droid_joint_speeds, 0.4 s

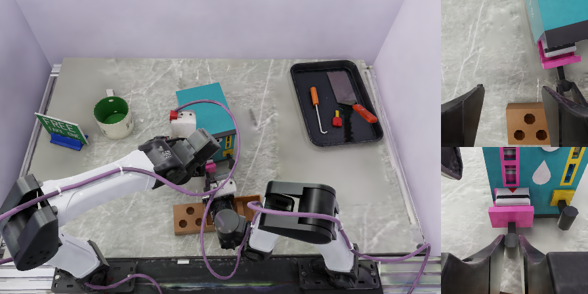R joints 75 118 31 80 59 6, 239 17 70, 96 26 -7, 27 -96 0, 18. L joints -54 84 63 -43 -36 -48, 253 97 150, 67 5 -74, 6 -100 -2, 64. Camera -174 22 975, 50 -3 -87, -2 -100 3

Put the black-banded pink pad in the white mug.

[0.21, -0.08, -0.10, -0.07, 0.17, 0.08, 1.00, -0.14, 0.70, 0.49, -0.11, -0.11, -0.44, 0.30]
